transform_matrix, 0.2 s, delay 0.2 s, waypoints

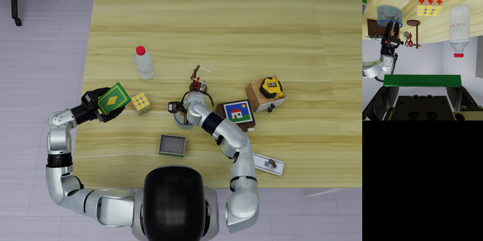R 355 -8 29, 19 18 -96, -98 -4 -20, 10. L 321 207 191, 58 -77 -26, 80 60 0, 71. Camera -32 7 975, 35 0 -94, 4 -100 2
right matrix: 0.072 -0.978 0.194 0.355 -0.982 -0.036 0.184 -0.008 -0.173 -0.204 -0.964 0.029; gripper: 0.010
left matrix: -0.157 0.796 0.584 0.321 0.205 0.605 -0.770 0.207 -0.966 -0.001 -0.258 0.191; gripper: 0.071

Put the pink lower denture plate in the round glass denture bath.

right matrix: 0.072 -0.978 0.197 0.354 -0.982 -0.036 0.183 -0.008 -0.172 -0.207 -0.963 0.045; gripper: 0.018
left matrix: -0.156 0.822 0.548 0.317 0.238 0.570 -0.786 0.196 -0.959 0.008 -0.285 0.183; gripper: 0.055
